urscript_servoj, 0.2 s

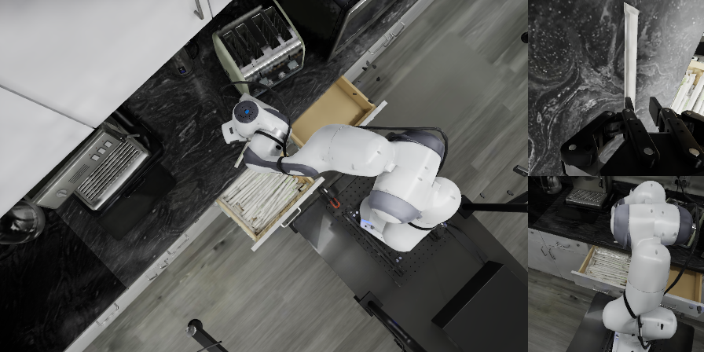R joints 11 17 7 -119 -1 134 -89, 554 178 42, -3 1 -100, -96 -28 2, 27. Camera 342 318 1239, 7 -6 -100, -70 -72 0
servoj([0.1929, 0.2998, 0.1158, -2.0715, -0.0181, 2.3466, -1.5606])
rq_move(176)

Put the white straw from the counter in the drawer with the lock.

servoj([0.2085, 0.3441, 0.1077, -2.0468, -0.0449, 2.3825, -1.5381])
